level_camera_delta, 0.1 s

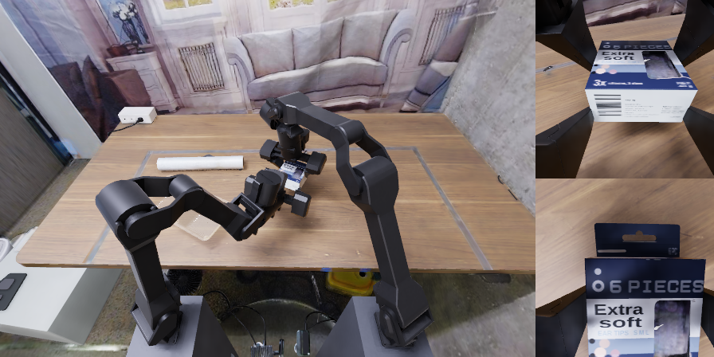R 68 540 552, 15 98 16, 88 -5 -48, 72. L 40 550 498, 43 37 82, 89 -1 -46, 74. Camera 631, -2 72 69, 100 2 0

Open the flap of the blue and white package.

R501500500500500500459 L499500497500500500498
